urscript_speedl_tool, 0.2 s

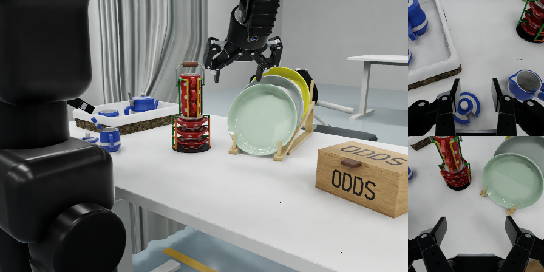R 68 100 832, -11 76 64, 99 0 16, 86. L -318 202 1068, 73 56 39, 47 0 -88, 44. Camera 304, 0 26 97, 100 0 0

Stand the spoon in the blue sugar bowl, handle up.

speedl(in_tool([0.000, 0.000, 0.000, 0.00, 0.00, 0.00]), a=5) # right
rq_move(0) # right
speedl(in_tool([-0.057, 0.206, -0.077, -0.24, 0.45, 0.19]), a=5) # left
rq_move(131) # left
